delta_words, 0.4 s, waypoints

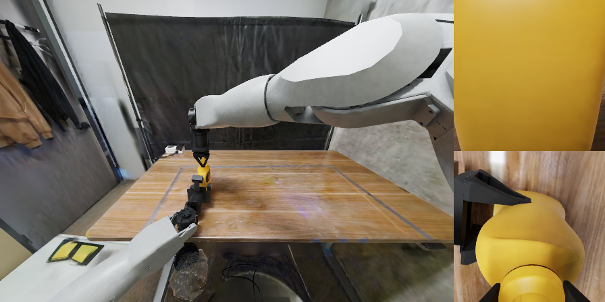R -109 306 505, 0 100 1, -7 -1 100, 39. L -109 426 497, 13 7 99, 99 0 -13, 47. Base. Camera 483, 0 44 90, 100 0 0

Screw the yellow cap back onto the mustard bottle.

R right 0 cw 1 close 7 L left 1 down 12 near 1 tipnear 2 tipleft 1 close 43 B500500500
